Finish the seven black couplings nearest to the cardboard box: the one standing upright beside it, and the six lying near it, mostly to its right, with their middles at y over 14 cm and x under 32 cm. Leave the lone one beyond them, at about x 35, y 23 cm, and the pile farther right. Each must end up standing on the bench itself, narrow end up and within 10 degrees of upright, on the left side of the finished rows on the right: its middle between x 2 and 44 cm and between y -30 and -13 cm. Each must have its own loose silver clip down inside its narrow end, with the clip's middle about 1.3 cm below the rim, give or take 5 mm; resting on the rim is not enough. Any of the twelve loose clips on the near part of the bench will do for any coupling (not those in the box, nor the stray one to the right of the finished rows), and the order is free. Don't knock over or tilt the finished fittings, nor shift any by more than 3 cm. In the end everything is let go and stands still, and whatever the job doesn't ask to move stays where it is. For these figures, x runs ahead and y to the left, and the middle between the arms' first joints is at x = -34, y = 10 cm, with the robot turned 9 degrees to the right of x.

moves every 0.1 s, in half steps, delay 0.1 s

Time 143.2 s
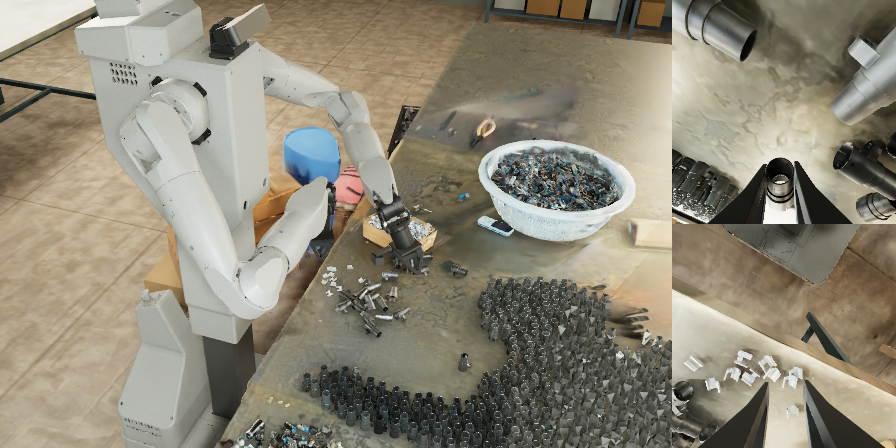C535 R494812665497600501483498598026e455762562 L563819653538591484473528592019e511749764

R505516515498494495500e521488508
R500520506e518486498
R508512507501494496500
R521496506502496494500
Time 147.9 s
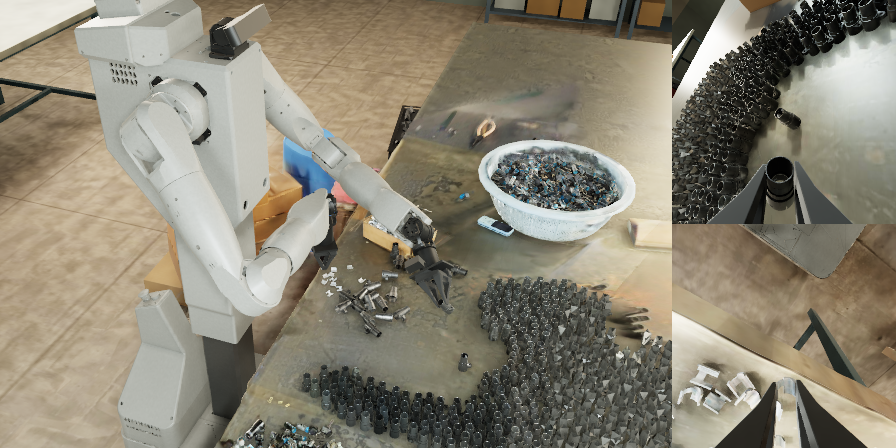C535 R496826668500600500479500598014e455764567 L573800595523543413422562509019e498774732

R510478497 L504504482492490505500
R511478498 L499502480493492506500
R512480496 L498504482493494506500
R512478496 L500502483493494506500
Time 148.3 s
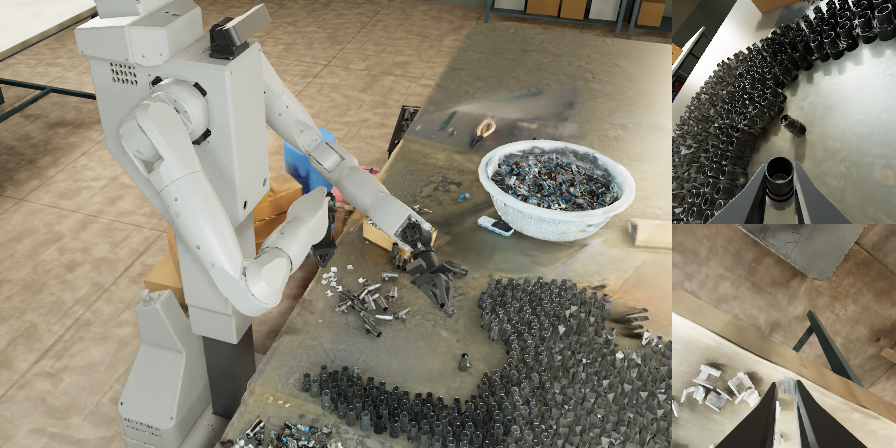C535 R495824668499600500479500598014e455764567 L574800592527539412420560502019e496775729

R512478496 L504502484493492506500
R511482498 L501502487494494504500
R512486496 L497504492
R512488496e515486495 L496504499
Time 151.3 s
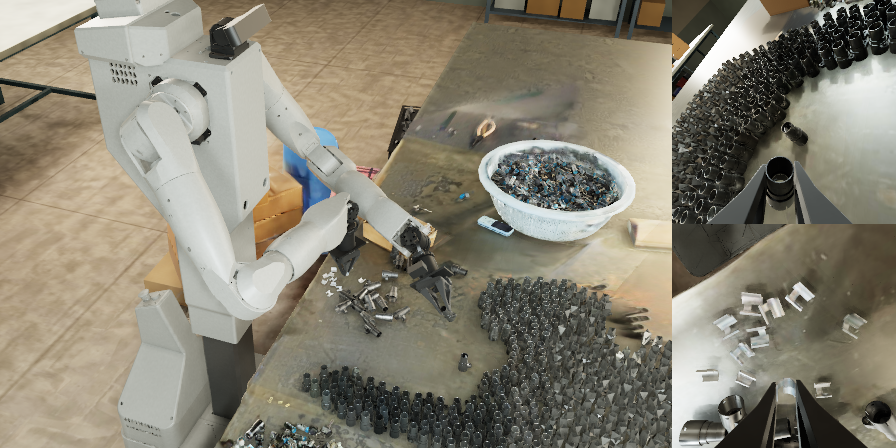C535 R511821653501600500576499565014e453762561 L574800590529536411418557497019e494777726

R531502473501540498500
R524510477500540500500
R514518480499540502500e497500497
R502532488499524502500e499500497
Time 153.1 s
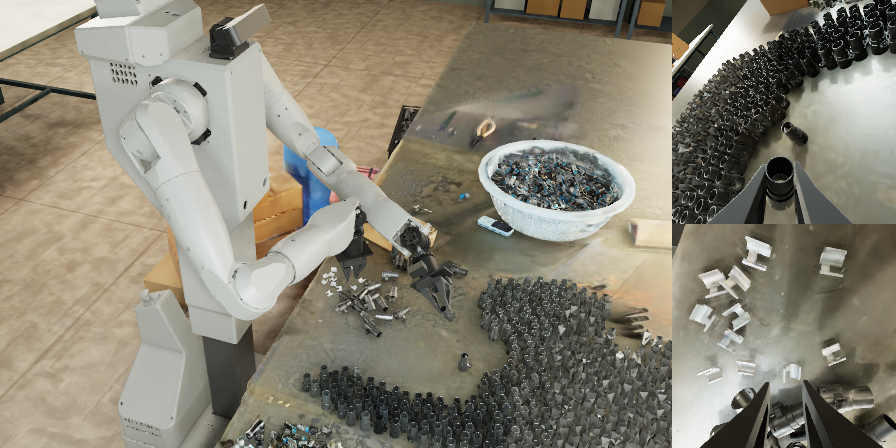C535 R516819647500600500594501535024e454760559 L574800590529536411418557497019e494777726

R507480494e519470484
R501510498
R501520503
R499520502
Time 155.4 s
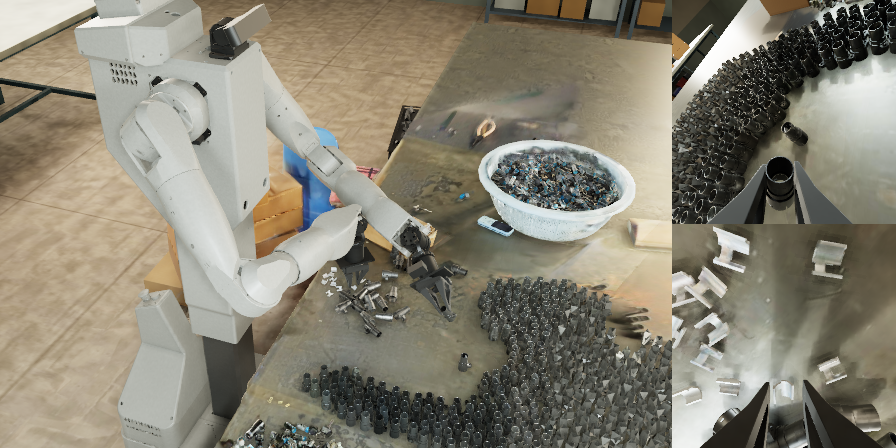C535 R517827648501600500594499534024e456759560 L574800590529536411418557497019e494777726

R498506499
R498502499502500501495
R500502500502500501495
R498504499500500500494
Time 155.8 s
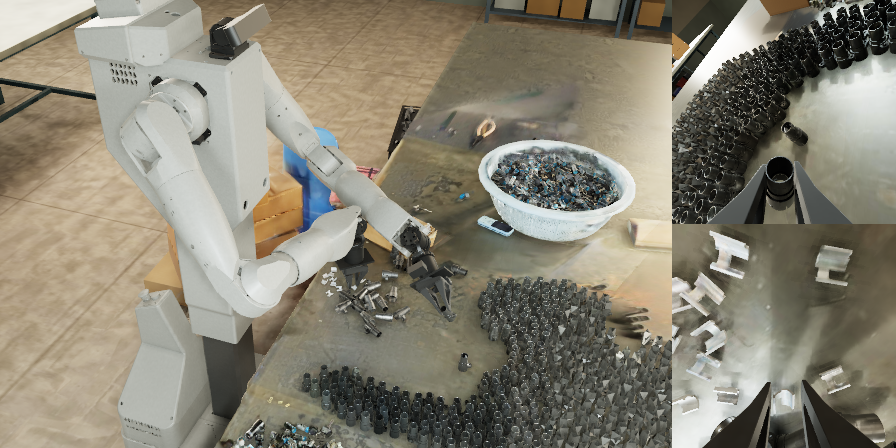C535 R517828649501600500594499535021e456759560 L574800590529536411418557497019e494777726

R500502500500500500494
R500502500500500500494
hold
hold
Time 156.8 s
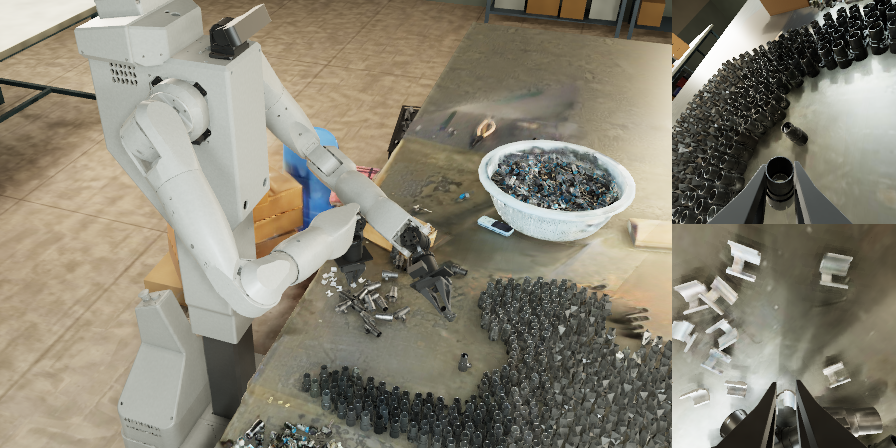C535 R516825649500600500594500535014e456758560 L574800590529536411418557497019e494777726

R503482499
R499492497
R498494499
R498496499
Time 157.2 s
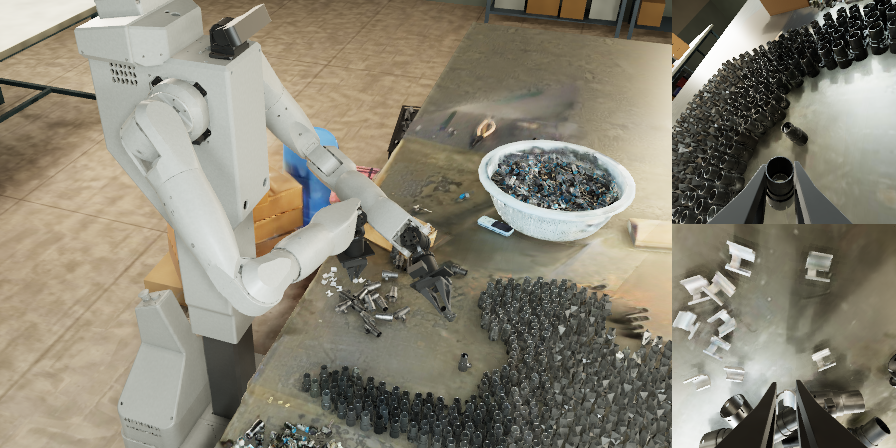C535 R517822649501600500594499535014e457757559 L574800590529536411418557497019e494777726

R498496499
hold
hold
hold
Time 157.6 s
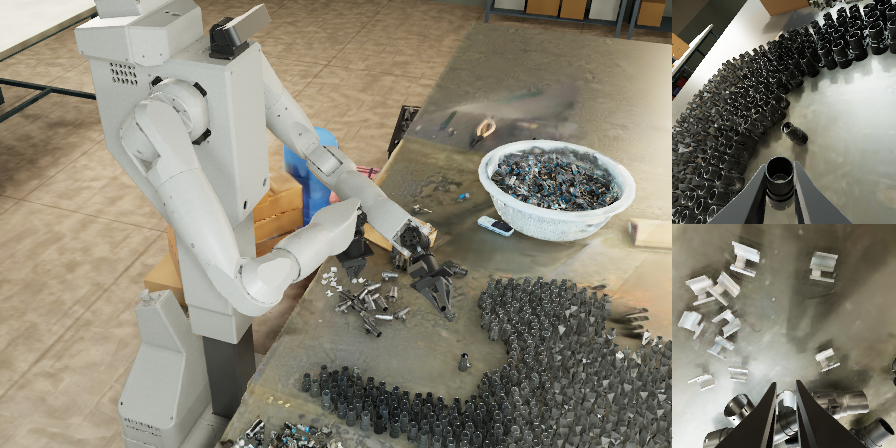C535 R517821649500600500594500535014e457757558 L574800590529536411418557497019e494777726

hold
R505474493508510495500
R509450488517518489500
R513438477520526486500
R506446472522528487500
R498454471524528488500e421528472
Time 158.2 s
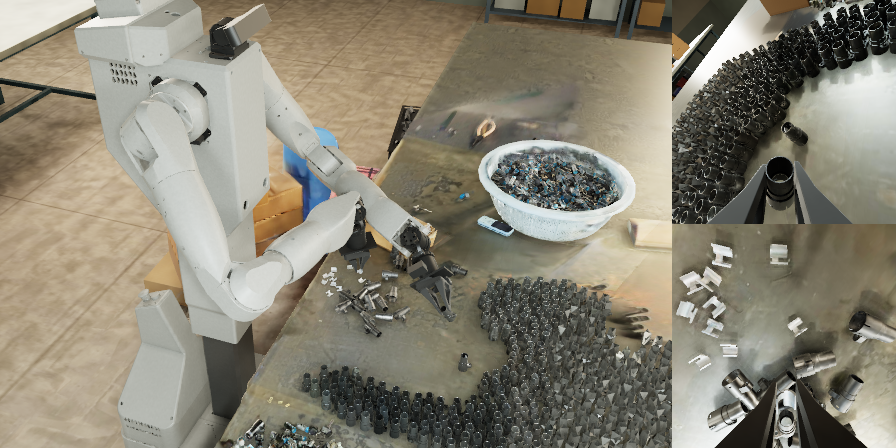C535 R521810646510599511597488521014e451757553 L574800590529536411418557497019e494777726

R494458470523526490500e413534480
R493468461521528489500 L496510477496500511500
R494474455521528489500 L492520454491500524500
R493482446521528489500 L486528435488500532500
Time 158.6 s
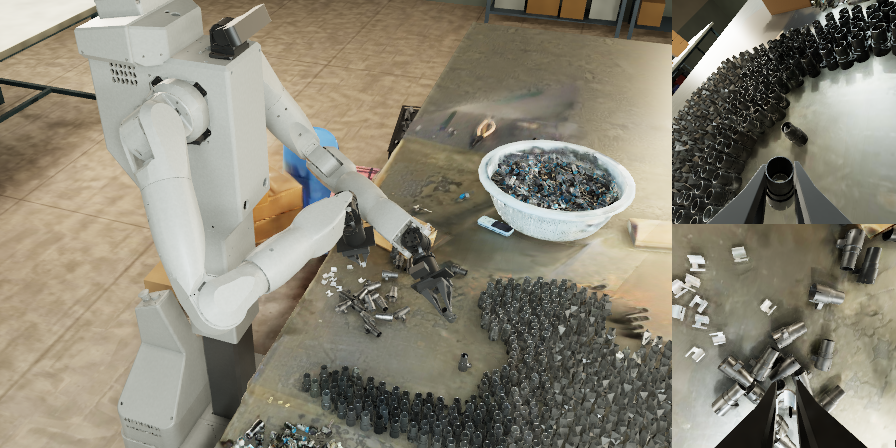C535 R523799640524594524597476499014e437761549 L575802588528536411415553495019e494777723

R495490440521530489500e392534498 L481526426487500534500
R489500438521530491500e388538509 L481522425485500533500
R488504440523532490500e383540516 L485520426485498533500
R488506436526534487500e374538521 L490524430486498531500
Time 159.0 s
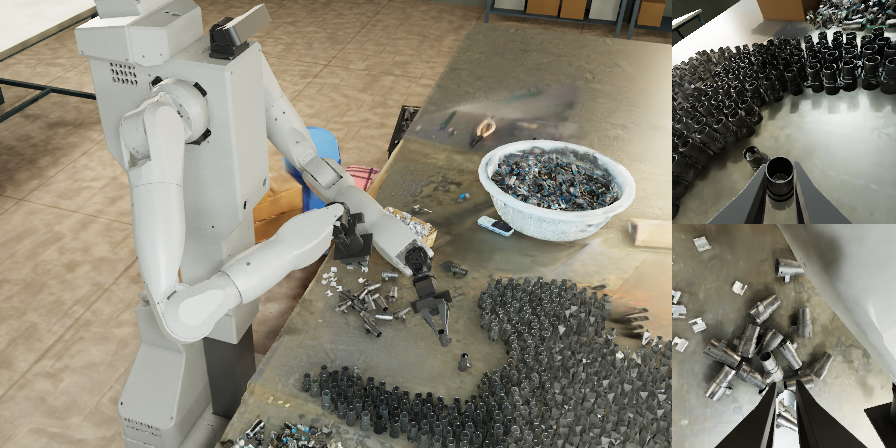C535 R525794628537588529592469477014e420766547 L571809575521535408405530490019e491779709

R490508424527538485500e369536525 L488526431486500531500
R494510414528542483500e367536535 L488530440488500527500
R492512414530544483500e365536545 L491528452489498524500
R493514416527542485500e378536552 L495528473495500513500
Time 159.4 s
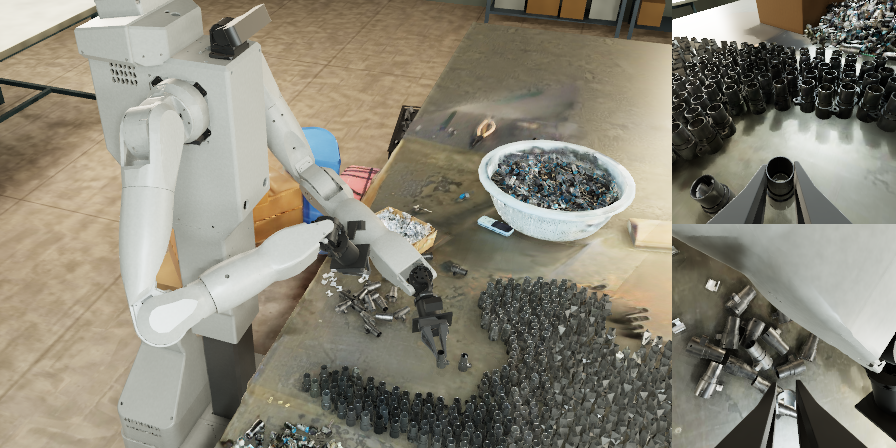C535 R526793619549581533584465458014e406771550 L569815564516530406401509487019e489777695

R494514421527542485500e389534556 L498528489
R498514426525540486500e404534562 L501514496
R498516437524536488500e418534565 L504504501
R502516445521534489500e434532567 L502498501500500500514
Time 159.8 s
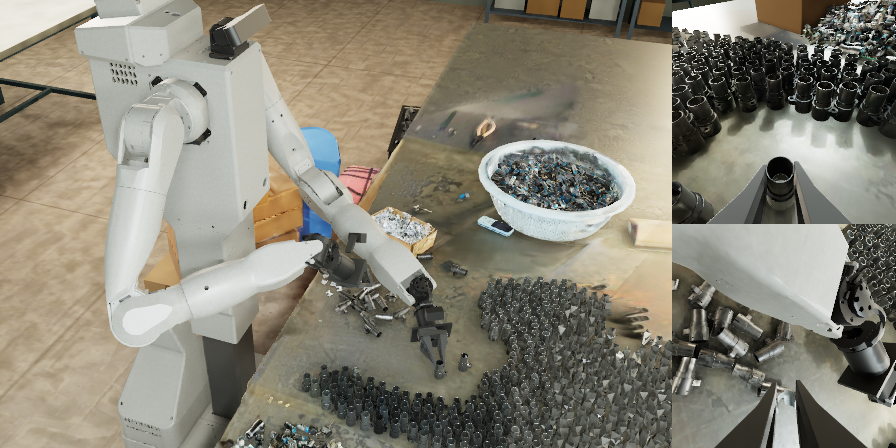C535 R527793606563572530570465438014e392775557 L569819561514528405401505487019e489776690

R504518456518528492500e453530563 L502498501500500500514
R509516469515524493500 L502500501501500498510
R516512474515522493500
R523504472514522492500 L497482520504502500500
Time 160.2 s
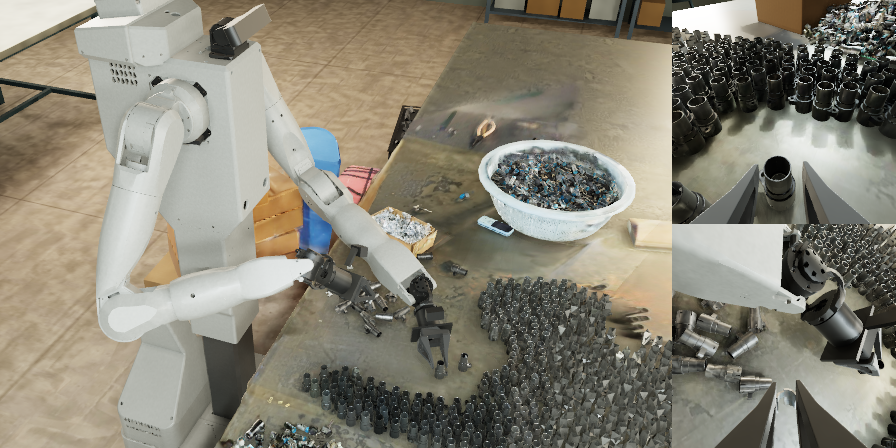C535 R529794597573564525554468422014e384780568 L569819561514528405401505487032e489776691

R527506474514522492500 L493466540508502497500
R527506480514520492500 L492470566513504494500e508516586
R524510488513518494500 L491492580519504494500e510512593
R521508491510516497500 L491506580521504495500
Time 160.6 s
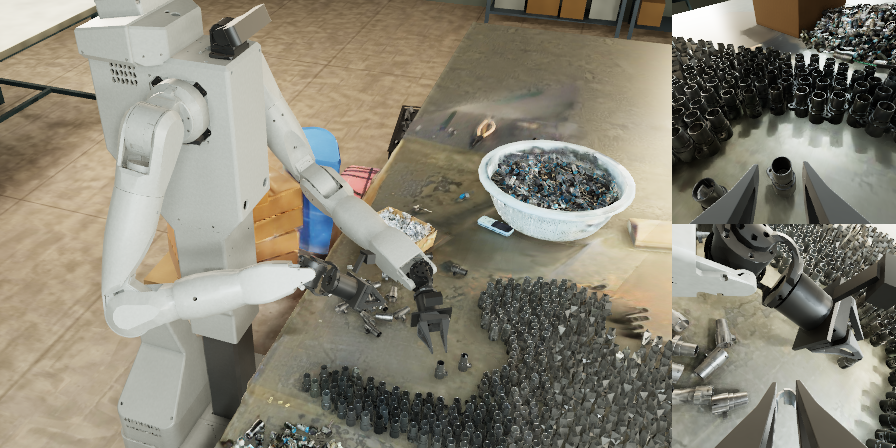C535 R535794591580557518540472413014e385785578 L568811568513533407401508489032e490778700

R522504491508516497500 L489508581521502495500
R525502490508516495500 L483506579521504495500
R527504491508516495500 L480502576519506494500
R526506493508516495500 L485506580521504495500
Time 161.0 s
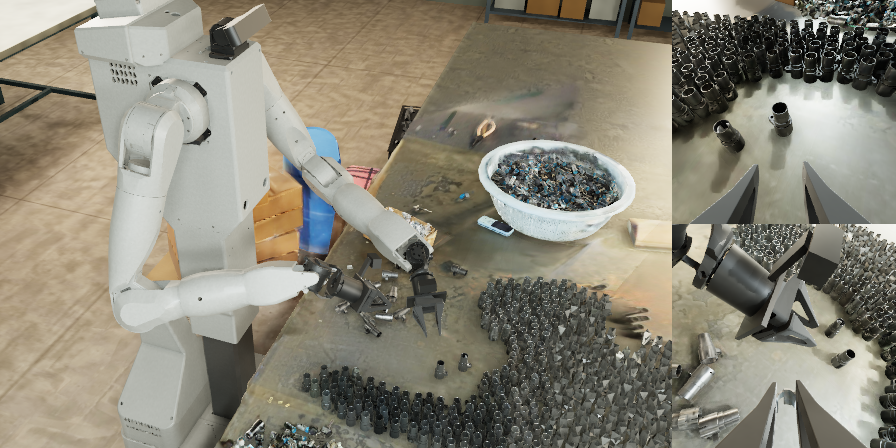C535 R539794589583554512529476408014e388788586 L566812582512545412401512492032e491779715

R529504492508516495500 L488506583522502493500
R530502490508516495500 L486506582522504493500
R530502488508516495500e527514557 L484508582521504495500
R528502487509516493500e527512559 L486508582523502496500
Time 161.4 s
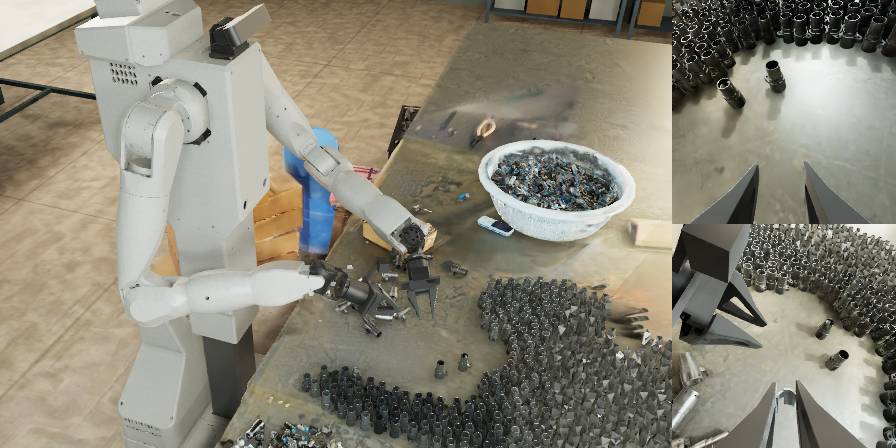C535 R544795586586551506518480404014e392791595 L563811597512557419401516497032e492778729

R528504489509516493500 L484506582524502494500
R527508491508516495500 L482506581522504493496
R526508488508516497500 L484504582521504495500
R527506485508516495500 L488506583523502496500
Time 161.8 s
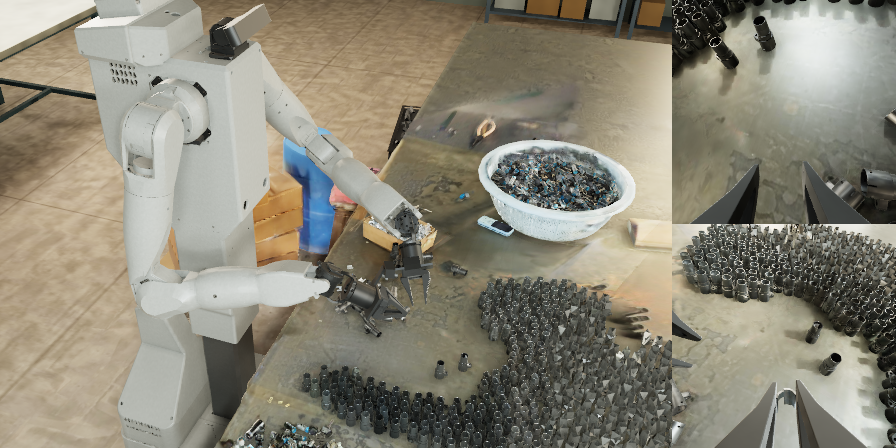C535 R549796584588547499507485401014e396793604 L560812612513568428402520502030e493775742

R523508483508516495500 L486504582524500494500e496482561
R520512482508518495500 L485502580522502493500e494480560
R517516483508518495500 L479506578521502495500
R516516485508514495500 L486506582521500495500
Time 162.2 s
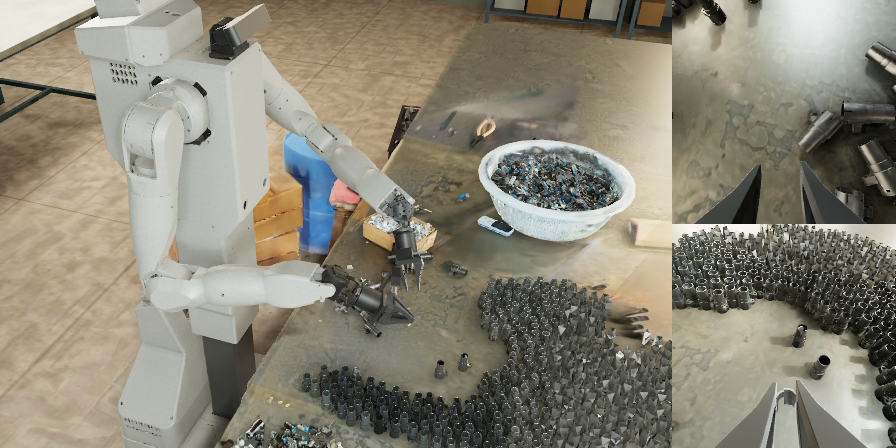C535 R553798579589545490494490401014e401793612 L557812627514578439403523506028e493770753

R516516485508512497500 L490504584522500493500
R515514482506512496500 L484504582523502496500
R517512483504512495500 L484506582523502496500
R516514485505510498500 L487502580522500493500
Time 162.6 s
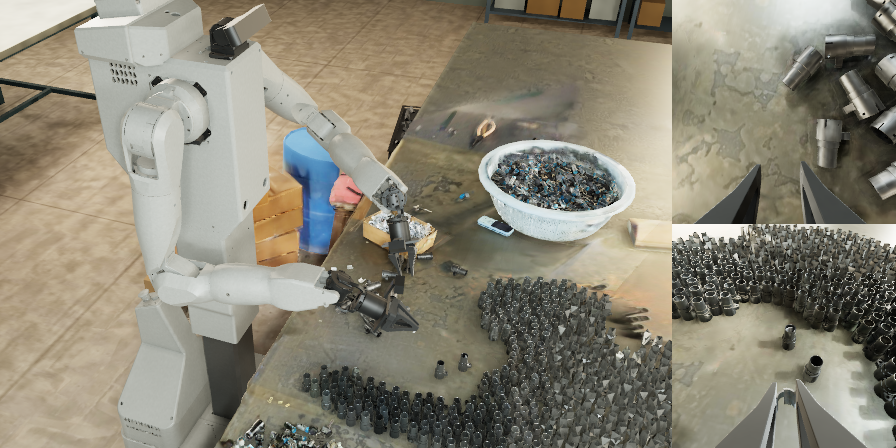C535 R556801575589543484485494401014e405793617 L554812642516585450403524510028e494764765

R516516487505508498500e515500493 L489500581522500493500
R518514486e512500479 L487500580521500495500
R516512485 L487504579521500495500e489470547
R513510483 L493502570517500494500e487476540
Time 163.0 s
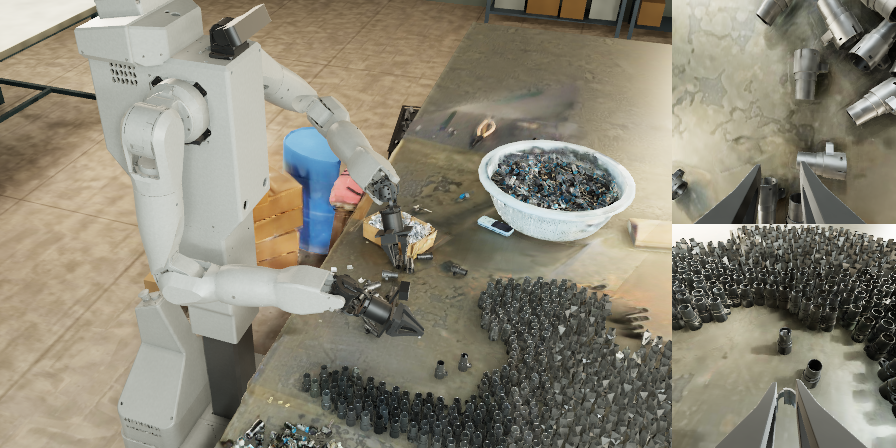C535 R559803574589542482481498402014e408793617 L550813657519591463404526514028e493758774

R511508487 L491506557515498495500
R512508490 L490512548511498498500
R510508491e506500479 L490514539510500497500
R507506492e502500477 L492510531510502497500
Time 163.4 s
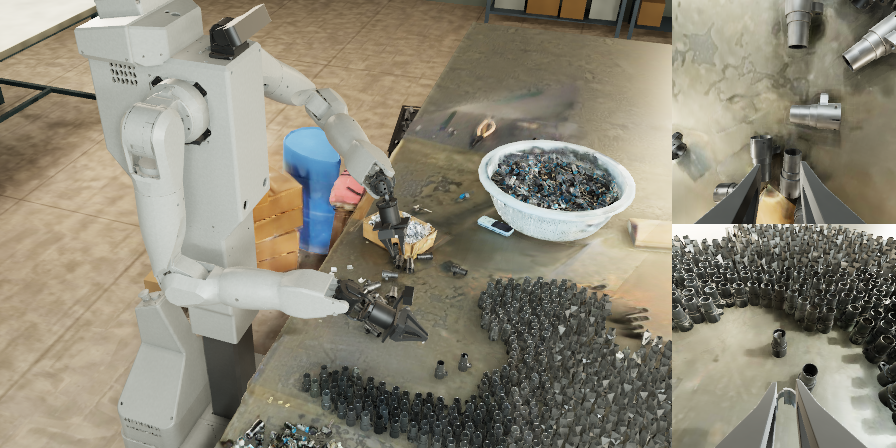C535 R561805571589542481481498402014e409793615 L550813667523593471405528515028e492754780

R504504491 L493508523507500498500
R503504493 L498510510e489508500
R506506496 L501514503e487516495
R507506494 L500518500
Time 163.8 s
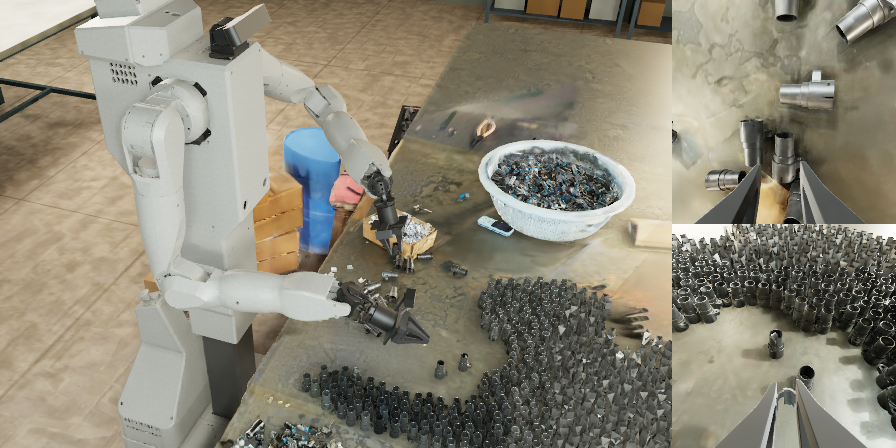C535 R562806570589542481481497402014e410793612 L550814671524594475406529516028e491753782

R507504494 L493522495
R507504494 L495522496
R506504496 L499518497
R503504497 L499512497
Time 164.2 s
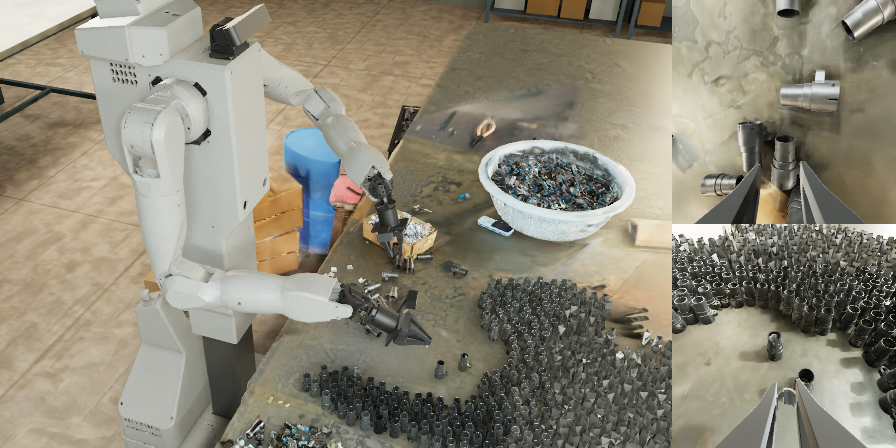C535 R563806570589542481481497402014e411793612 L550817670524594475405528516028e490755781

Re498500489 L496506499e491510496
Re497500490 L496504499
R500500496 L493506497
L496504499
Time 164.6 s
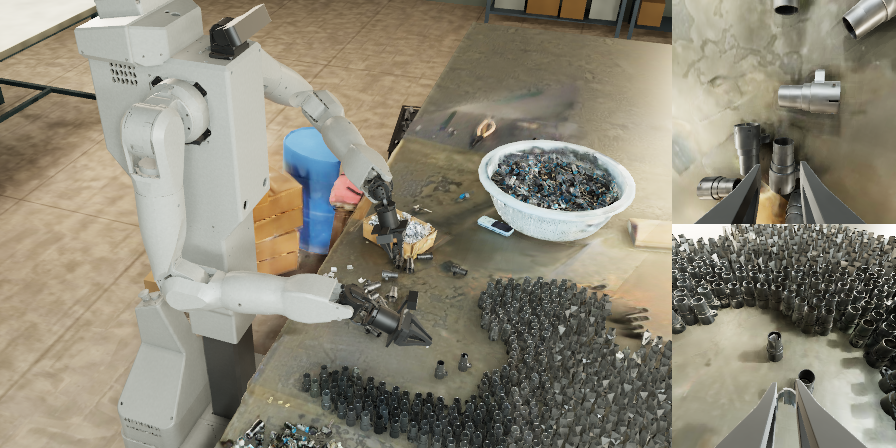C535 R563807569589542482481497402014e411793610 L550818670524594475405528516028e489756780

hold
hold
hold
R508506495 L501512496
R515510489502502501500 L504522495
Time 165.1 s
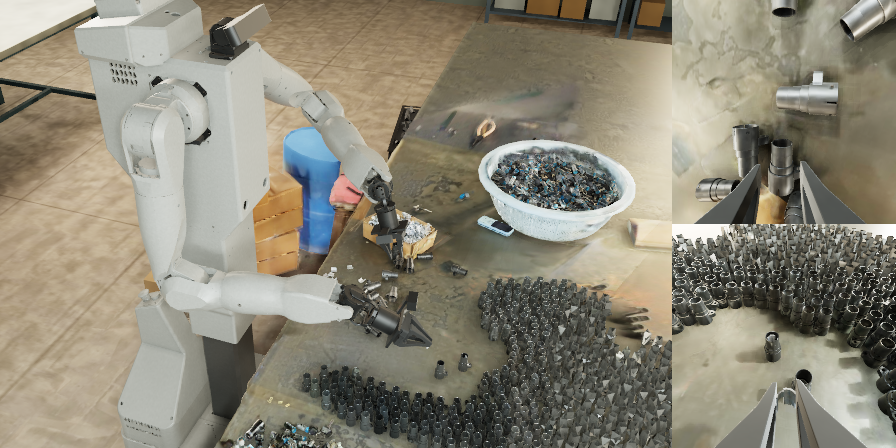C535 R563807569589542481481497402014e411793610 L550818670523594475405528516028e489756780

R518512486504502501500 L505528493499502502500
R518510486 L504528491
R520510486504500500500 L505528493
R519512488506500502500 L505526491e486524480
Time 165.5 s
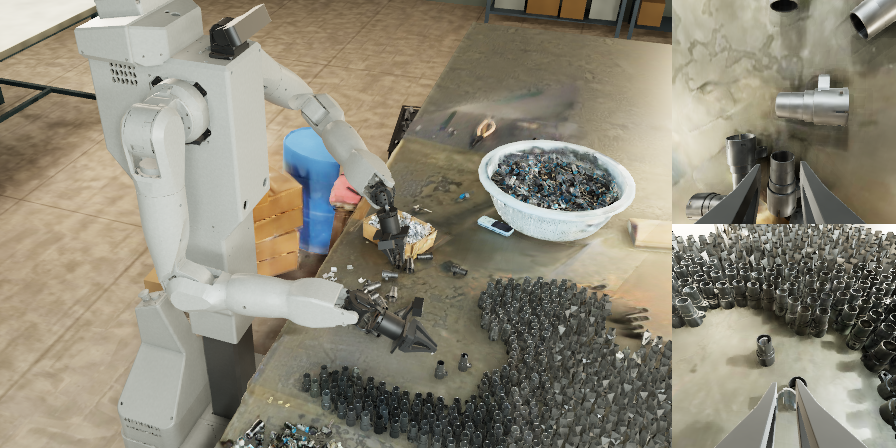C535 R566809566589542481480498402014e415792609 L551823669522594475405527517028e488758778

R518512486 L505516493e487522484
R520510486504502500500 L493512495
R518512487 L494504498499500502495
R515514489 L498500499500500500495
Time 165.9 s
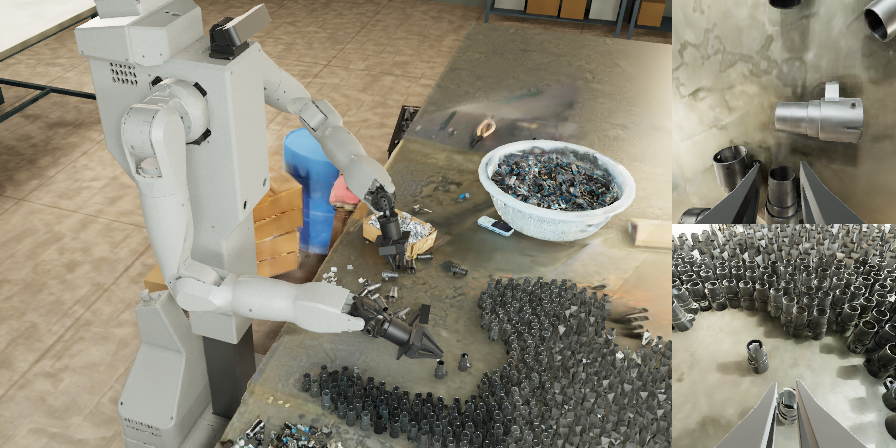C535 R570812563588543481479500402014e419792608 L552826668523594475406528517028e487762776

R512510492e509496482 L500500500500500500494
R508506490e506498483 L501498503500500500494
R504502489 L499500502500500500494e489512496
R502502488 L500500500500500500494e486514492
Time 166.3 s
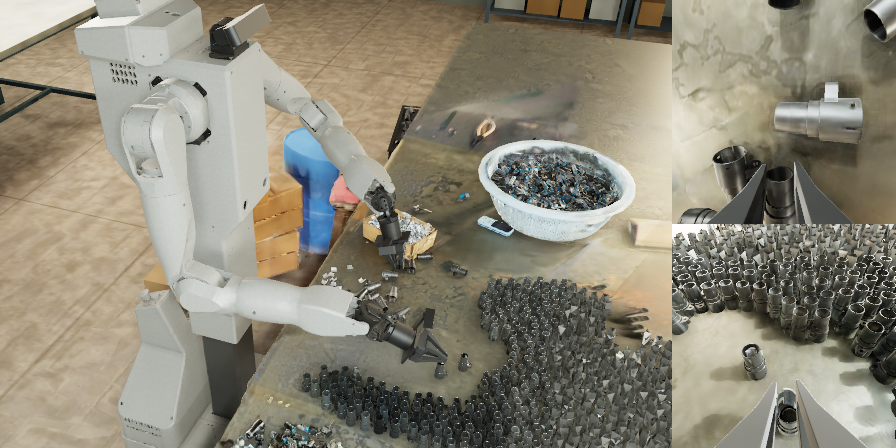C535 R572813562588543482479502402014e421791606 L552826668523594475405528517020e486762776

R504502491 L496504499500500500495
R505502493 L493504495499500502495
R503504493 L501486498500500500507
R500508494 L502476501
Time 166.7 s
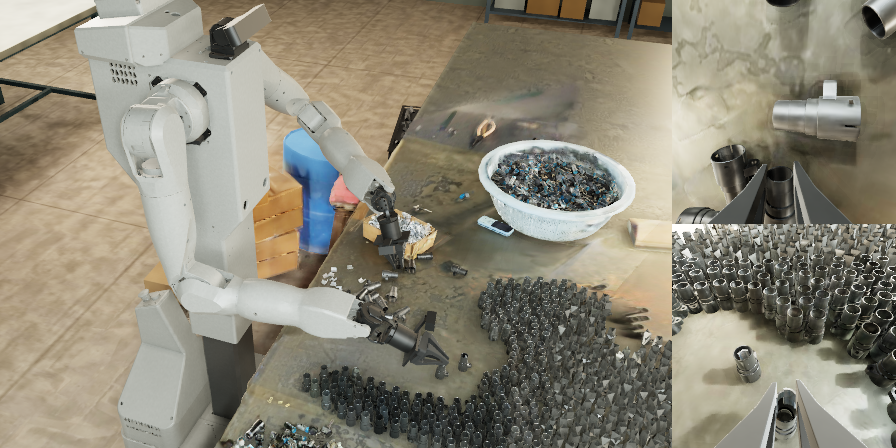C535 R573814561588543482479501402014e422791605 L552826668523594475405528517019e485763775

R497510497 L501474503
R498508499 L505482504e489510496
R496506499 L509484505e487512495
R496506499 L507484503
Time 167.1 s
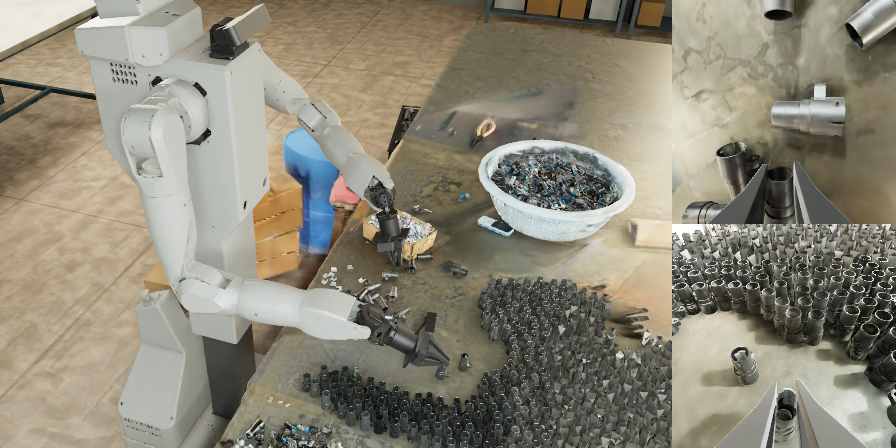C535 R573814560589543482479501402014e422791605 L552822668523594475405527517019e485763776

R496506499 L493490497
R496506499 L494488500
R498506499 L501484503
R498504499 L503488503e488512493
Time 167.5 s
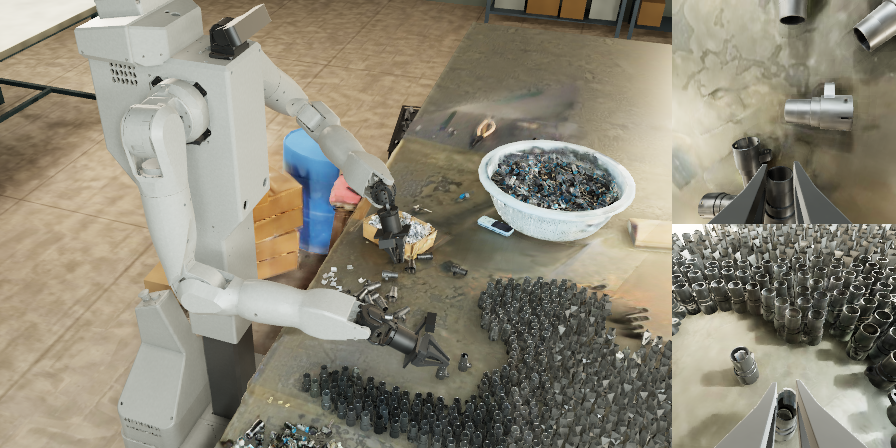C535 R573814560589543482479501402014e422791605 L551820667523594474406528518019e485763775

R498504499 L504494506e488512493
R498504499 L505498504
L494504500
hold
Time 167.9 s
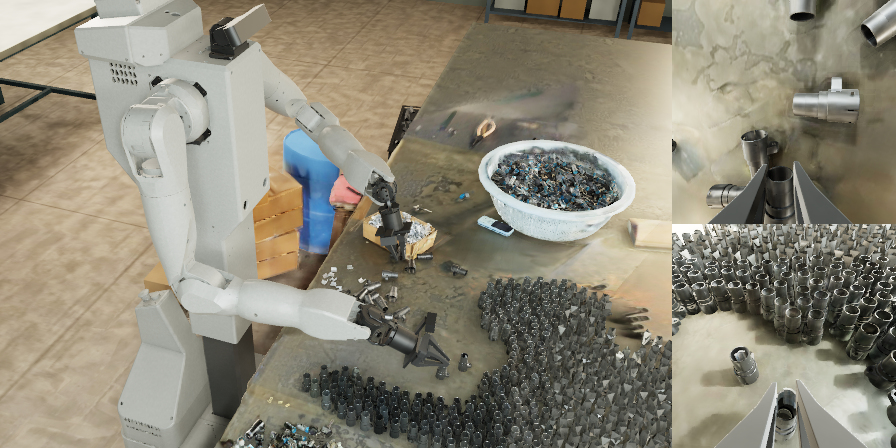C535 R573815560589543482479502402014e422791605 L552819668524594475406528517019e484764775

hold
hold
hold
hold
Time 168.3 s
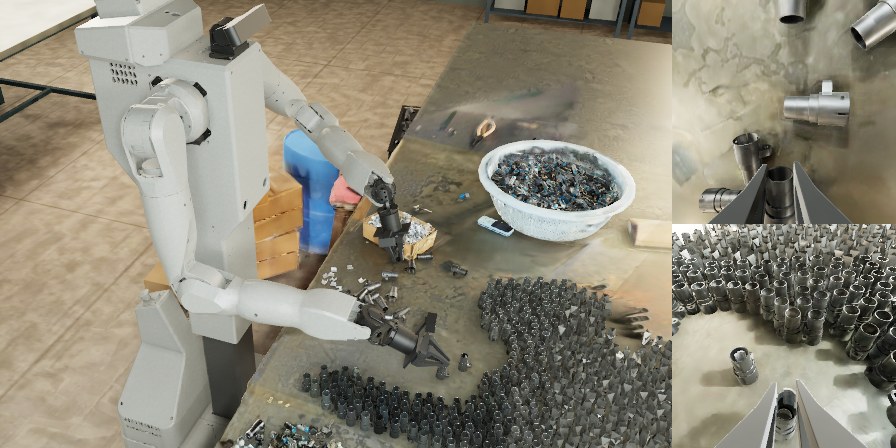C535 R573815560589543482479502402014e422791605 L551819668523594475405527517019e484764775

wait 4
R499504502 L509480486500504500500
R497510503 L518462470500508500500
R497508503500500496500 L537456448499510497500
R497508503499500491500 L551462434498510495500e539516438
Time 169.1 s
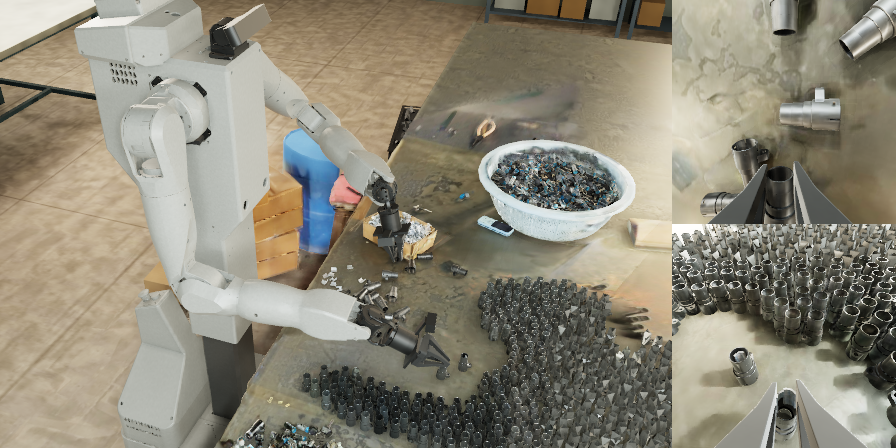C535 R574815560589542482479501402014e422791605 L551817665520595475405525521019e486764772

R496508505499500491500 L548474435498510495500e531520435
R496508505501500492500 L536488432496510499500
R497506503500500494500 L530498432497512501500
R495506502498500493500 L541498432500510500500
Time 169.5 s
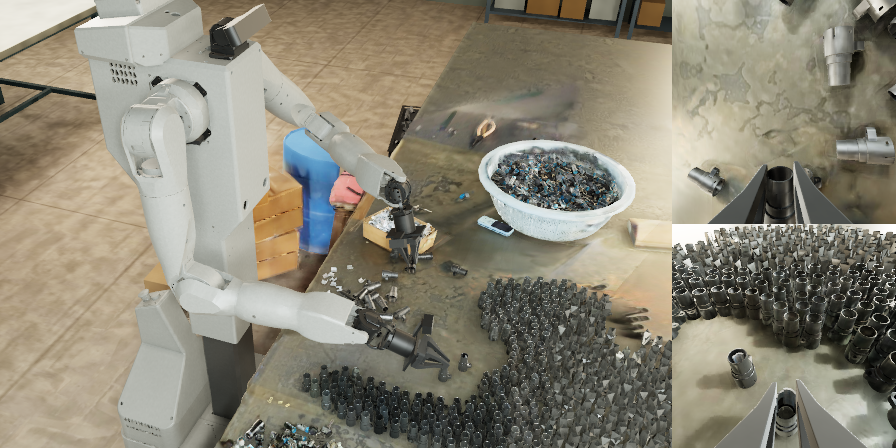C535 R573815559591536481479502402014e421791605 L560812653520594472408528527019e493767761

R496508505 L531490452498506499500
R496508505500500494500 L534486451499508497500
R496506505500500494500 L535494447501510498500e523508440
R493508506500500494500 L543502437501510498500e526508426
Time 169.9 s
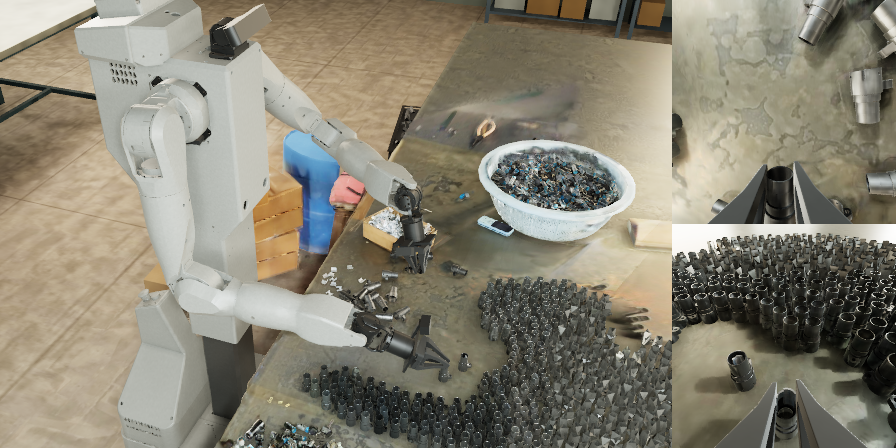C535 R573815559593532481479502402014e420791606 L565812643518594471410527533019e498768751

R493508506 L522496446498508499500
R495508507500500494500 L525494450498508499500
R496508505500500494500 L535504447500510500500
R495510507501500492500 L543510442500512500500
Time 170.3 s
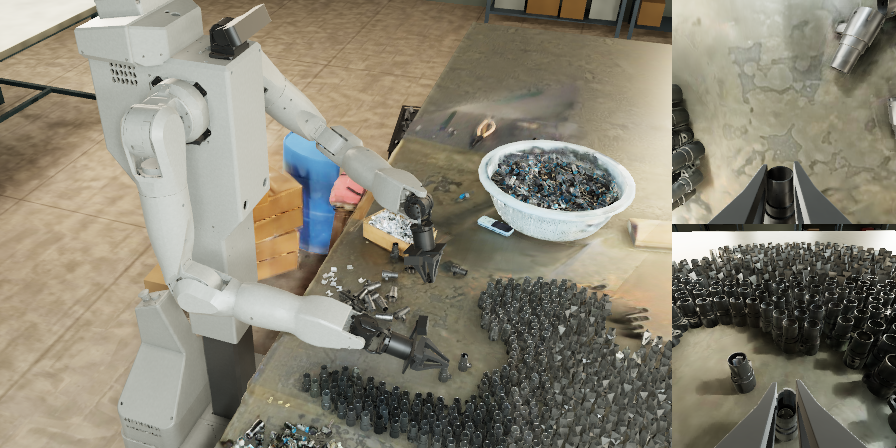C535 R573814559594528480479502402014e419791606 L571813633517594470412528538019e502768740

R495510507 L537514431498514499500
R495510507 L534524434500514500500
R496510505 L524522453500508500500
R495510507 L517530472500506500500
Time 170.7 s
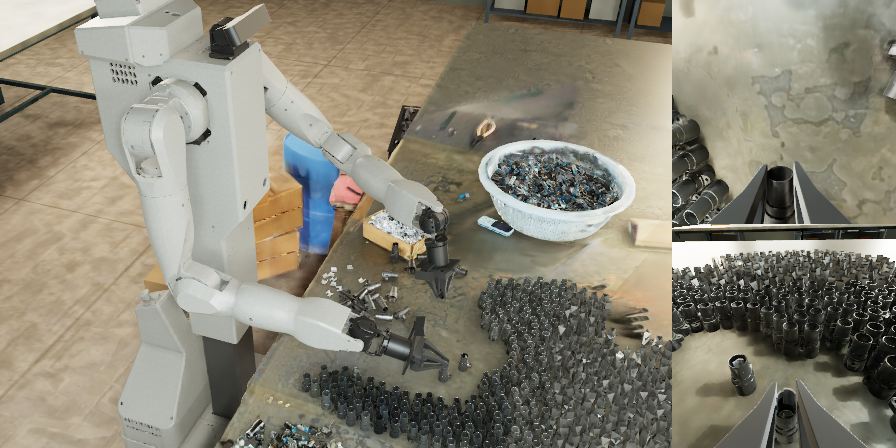C535 R573814559595524480479503402014e419791607 L577817622513594469415527546019e507767728

R496510505 L515538478501508498500
R496508505e494500493 L514546490
R495508502 L504540495
R497506503 L500518496
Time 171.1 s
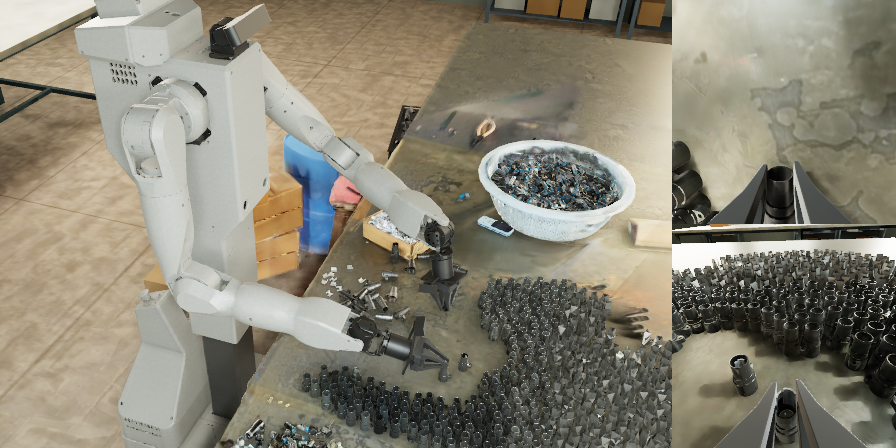C535 R573814560595524480479504402014e419791607 L580825619512594469417526549019e507768722

R496506499 L501506498
R498506499 L502500501500502500514
R498506499 L502500501498502499506
R498506499
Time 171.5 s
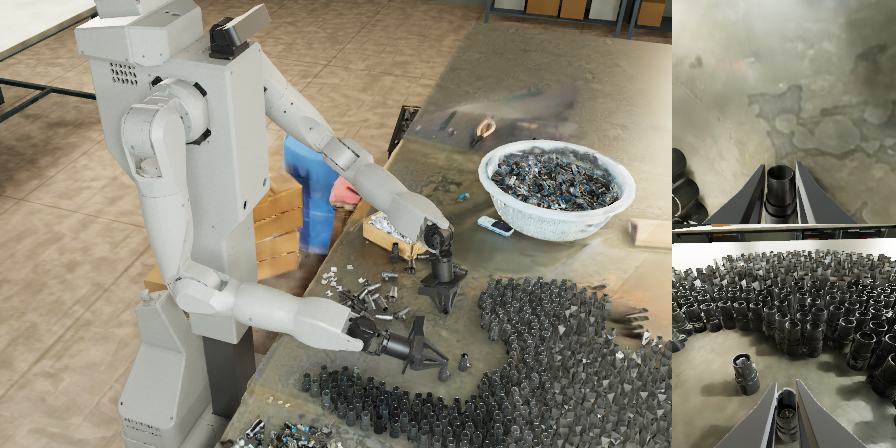C535 R573814560595524481479504402014e419791606 L580826618512594469417527549025e507768721

R498506499 L504502501
R498504499
R498504499
R498504499
R500504500 L500486504513498499500
R500504500 L500474506527498497500
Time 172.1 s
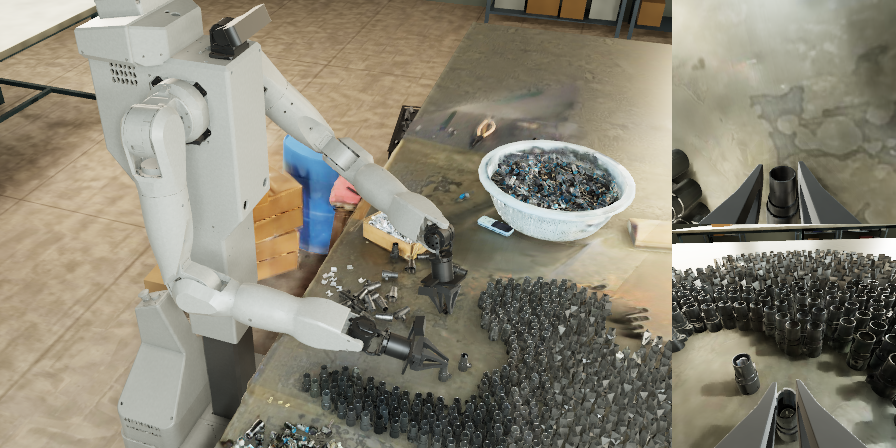C535 R573814560595524481479504402014e419791606 L579826618512594469418527550025e508767721

R498504499 L502466501536498494500
R498504499 L508458490535496492500
R500504500 L507458481535496492500
R498504499 L501466479537496493500
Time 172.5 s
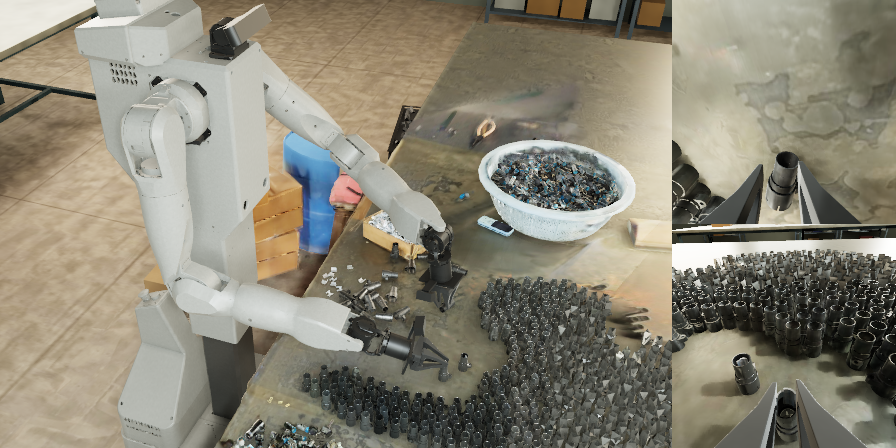C535 R573814560595524481479504402014e419791606 L578822620515599494417516554025e513762715

R498504499 L501470481539496493504
R498504499 L500470478538494491500
L503468475536494490500
R500504500 L503470475536494490500
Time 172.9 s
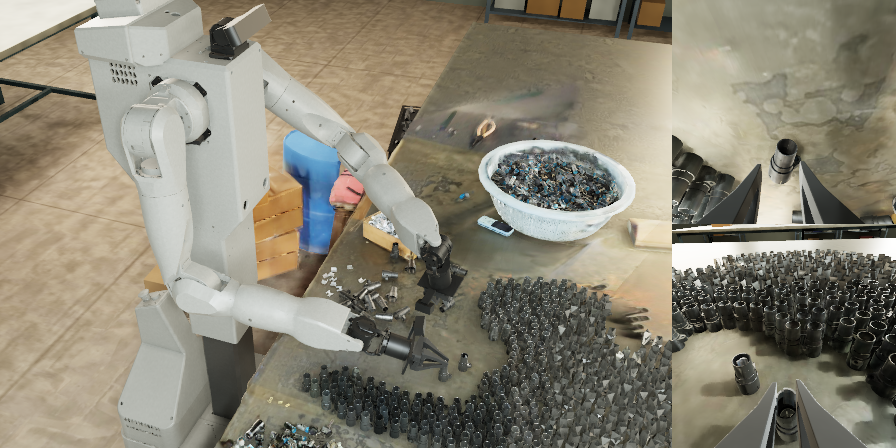C535 R573814560595524481479504402014e419791606 L577818618519596522416504554028e519754703

R500504500 L503486482522496493500e516462446
L504500489506498496500e511476476
R498504499 L507508503
R498504499 L514512514
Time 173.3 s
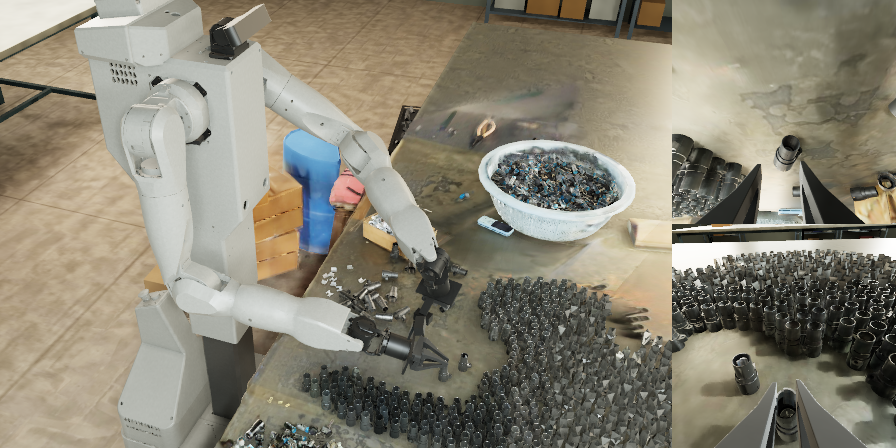C535 R573814560595524481479504402014e419791606 L577816614522591534416500554028e521748693

R498504499 L508516514503498499500
R500504500 L503516510
R498504499 L500510504
R498504499 L501506503e505492498
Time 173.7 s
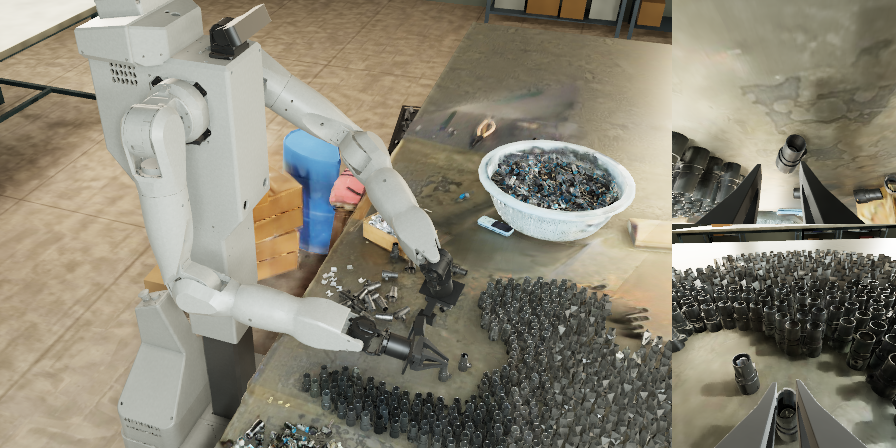C535 R573814560595524481479504402014e419791606 L579818617522591535415501552028e521749693

R498504499 Le505492498
R500504500
R500504500 L504496501
R497504501 L504496501
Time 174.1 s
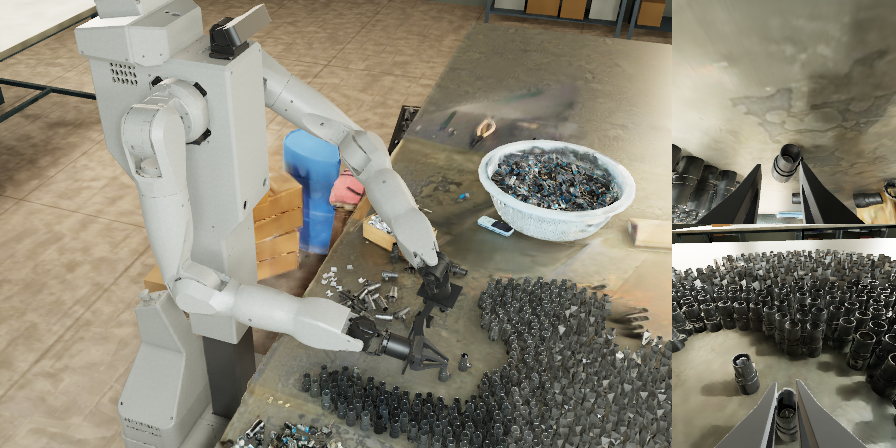C535 R573814560595524481479504402014e419791606 L578820617522591536415500553028e521749694

R500504500
R500504500
R500504500
R498504499
R498504499
R500504500
R498504499
R500504500499500502514 L495502507502502501500
R500504500499500502512 L490506515502504501500
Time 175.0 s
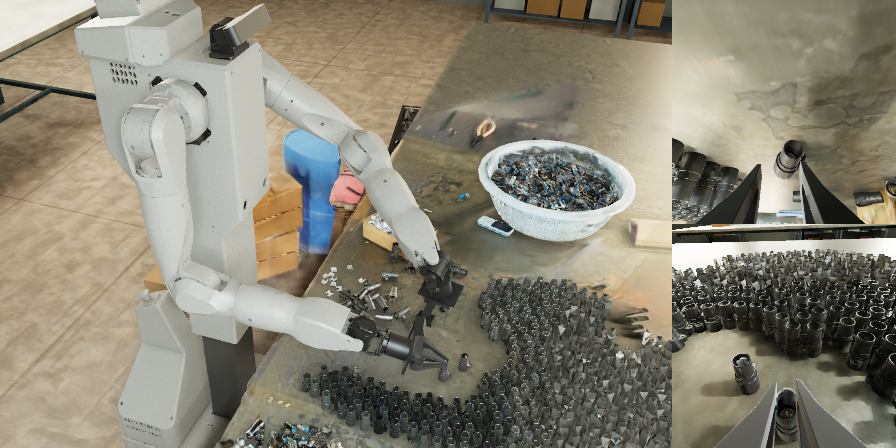C535 R573814560595524481479504402016e419791606 L578820617522591536415500553028e521748694

R499504502499498502507 L493514519501506503500
R500504504 L497520518499508502500
R499504502 L499526513500506500500
L499530515e502500507
